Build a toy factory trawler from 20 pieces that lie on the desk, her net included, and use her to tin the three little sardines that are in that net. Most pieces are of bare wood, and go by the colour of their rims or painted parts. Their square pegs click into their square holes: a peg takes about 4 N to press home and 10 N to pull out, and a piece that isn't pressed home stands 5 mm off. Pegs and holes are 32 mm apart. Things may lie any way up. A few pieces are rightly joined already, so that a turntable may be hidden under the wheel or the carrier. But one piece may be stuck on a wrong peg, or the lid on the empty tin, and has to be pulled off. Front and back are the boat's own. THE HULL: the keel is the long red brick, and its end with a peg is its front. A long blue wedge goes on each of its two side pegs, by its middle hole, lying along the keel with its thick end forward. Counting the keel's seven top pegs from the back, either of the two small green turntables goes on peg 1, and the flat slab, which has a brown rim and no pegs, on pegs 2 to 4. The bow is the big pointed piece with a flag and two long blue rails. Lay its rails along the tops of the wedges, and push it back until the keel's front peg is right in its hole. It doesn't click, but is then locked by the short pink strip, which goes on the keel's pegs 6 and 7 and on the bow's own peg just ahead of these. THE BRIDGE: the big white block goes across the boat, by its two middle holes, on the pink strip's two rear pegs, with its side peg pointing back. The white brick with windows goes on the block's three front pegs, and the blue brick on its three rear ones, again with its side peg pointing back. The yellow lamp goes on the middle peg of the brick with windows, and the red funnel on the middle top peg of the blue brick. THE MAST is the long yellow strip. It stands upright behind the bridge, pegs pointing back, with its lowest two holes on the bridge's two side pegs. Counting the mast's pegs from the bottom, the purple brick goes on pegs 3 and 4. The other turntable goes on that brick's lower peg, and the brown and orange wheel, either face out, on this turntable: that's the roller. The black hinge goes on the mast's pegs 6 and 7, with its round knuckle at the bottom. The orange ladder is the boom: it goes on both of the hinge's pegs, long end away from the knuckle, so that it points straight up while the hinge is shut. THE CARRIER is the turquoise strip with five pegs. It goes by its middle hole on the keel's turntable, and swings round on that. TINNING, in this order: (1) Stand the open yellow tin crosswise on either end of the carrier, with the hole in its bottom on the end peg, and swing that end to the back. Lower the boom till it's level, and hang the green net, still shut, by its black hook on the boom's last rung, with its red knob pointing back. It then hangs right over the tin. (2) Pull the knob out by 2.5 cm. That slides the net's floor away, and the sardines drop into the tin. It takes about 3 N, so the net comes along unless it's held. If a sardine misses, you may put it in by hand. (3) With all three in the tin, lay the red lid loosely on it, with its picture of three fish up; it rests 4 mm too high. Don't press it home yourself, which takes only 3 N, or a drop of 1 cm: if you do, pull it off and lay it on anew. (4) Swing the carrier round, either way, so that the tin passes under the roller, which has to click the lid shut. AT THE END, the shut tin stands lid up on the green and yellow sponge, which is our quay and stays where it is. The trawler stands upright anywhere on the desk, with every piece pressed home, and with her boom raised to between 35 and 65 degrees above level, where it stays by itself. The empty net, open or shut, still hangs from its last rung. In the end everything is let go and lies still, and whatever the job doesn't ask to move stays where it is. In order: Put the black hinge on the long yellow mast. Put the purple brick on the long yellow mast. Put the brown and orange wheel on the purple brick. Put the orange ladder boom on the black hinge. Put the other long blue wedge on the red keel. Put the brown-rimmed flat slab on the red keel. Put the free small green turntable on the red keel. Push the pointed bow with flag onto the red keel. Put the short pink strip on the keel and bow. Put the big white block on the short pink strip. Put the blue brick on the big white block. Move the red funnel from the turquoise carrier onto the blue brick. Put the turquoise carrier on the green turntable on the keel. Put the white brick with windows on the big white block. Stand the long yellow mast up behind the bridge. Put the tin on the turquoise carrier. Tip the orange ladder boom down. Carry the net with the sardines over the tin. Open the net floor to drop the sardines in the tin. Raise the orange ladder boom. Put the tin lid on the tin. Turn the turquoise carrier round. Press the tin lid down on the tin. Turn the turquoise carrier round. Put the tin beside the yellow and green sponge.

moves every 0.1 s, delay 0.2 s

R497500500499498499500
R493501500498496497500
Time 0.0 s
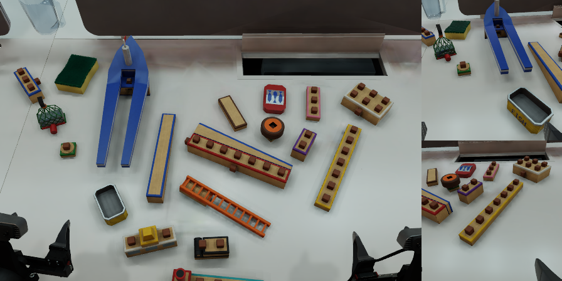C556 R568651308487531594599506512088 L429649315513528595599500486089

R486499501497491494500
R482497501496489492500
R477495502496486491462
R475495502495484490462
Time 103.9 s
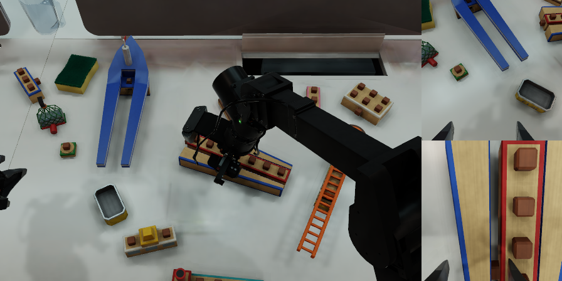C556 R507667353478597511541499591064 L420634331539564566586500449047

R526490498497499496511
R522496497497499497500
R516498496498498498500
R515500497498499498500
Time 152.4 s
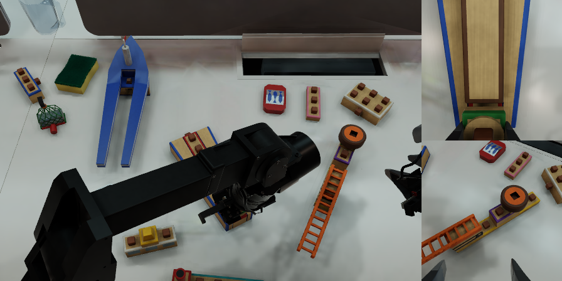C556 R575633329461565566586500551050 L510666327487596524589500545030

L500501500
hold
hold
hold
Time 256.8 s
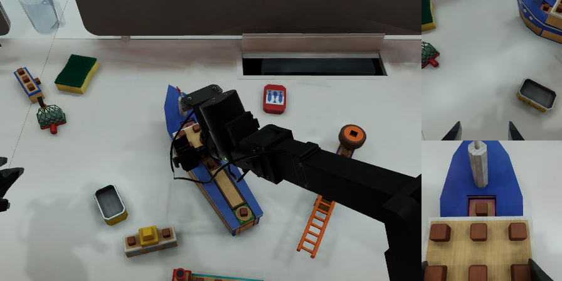C556 R495658361467571562588500547077 L420634330539564567586501449035

R500499500500500500510
R501502498
R501502498
R501502498
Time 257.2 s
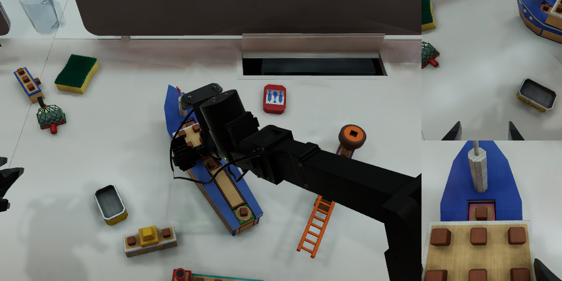C556 R495657362466570563588500547087 L420634330539564567586501449035

R501502497
R501502497
R501502497
R501502497
R501502497
R500501498
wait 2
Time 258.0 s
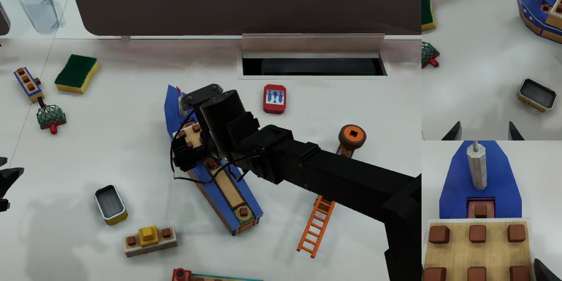C556 R495657361467571563588500547087 L420634330539564567586501449035

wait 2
R502495496 L497499505499498500500
R504489492500500500500 L494499510498496500500
R511480484 L488498519495491501516
R516475478 L484498526494488501516
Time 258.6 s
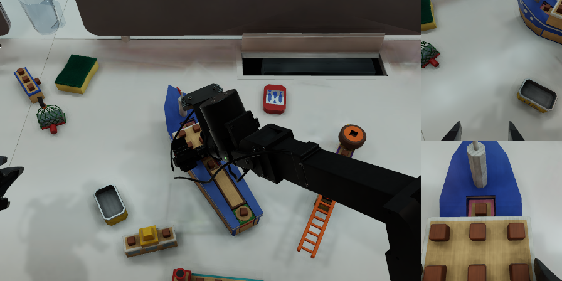C556 R495657360467571562588500547087 L419634331538564566586500450035

R513482483 L487499520495490501509
R519488486501500500500 L487500520495489501500
R528493484 L486500524495487501500
R533488484 L484501529495485502500
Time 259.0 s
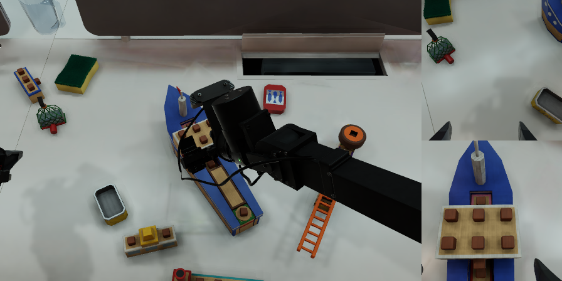C556 R500648354466570563588500547087 L415634339530569566592498460050

R534486487502499501500 L483502530495485502500
R535490486 L484502531496485502500
R535493486 L484502530497485501500
R521496491 L489501519498489501500
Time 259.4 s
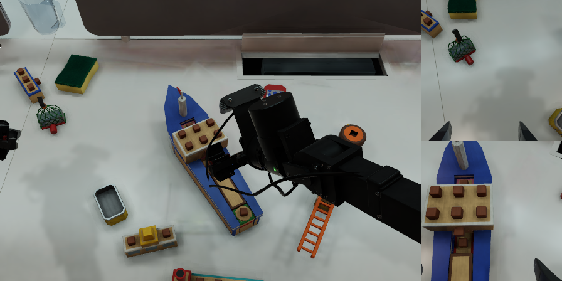C556 R512644348466569564588501547087 L410635350519574564597497475050

R522497491501498499500 L490502520499489501500
R529497489 L489503525499487502500
R537494488502499500500 L487505531498485502500
R522497492 L490502520499489502500
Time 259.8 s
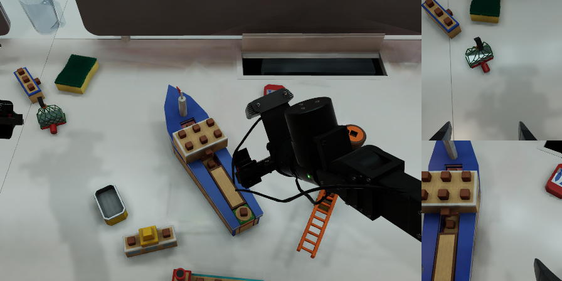C556 R524641344465568564588500548087 L406637360508577563600497491050

R521498491 L491504519500489502500
R528498490 L490505524500487502500
R537496489501499499500 L489508531500485502500
R522499492 L491504520501489502500
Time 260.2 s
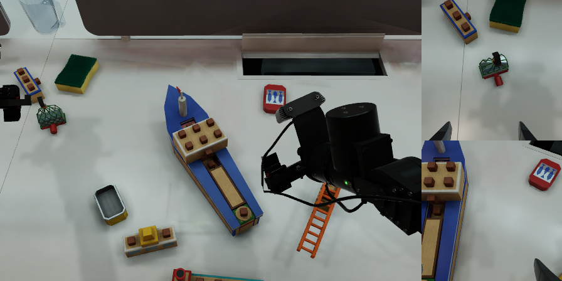C556 R535639341465567565588500547087 L403639368498579562600499505050

R520500491500497500500 L492505519502489502500
R527499490500497500500 L492506524502487502500
R536497488 L491510530502484503500
R521499491 L493506519502489502500
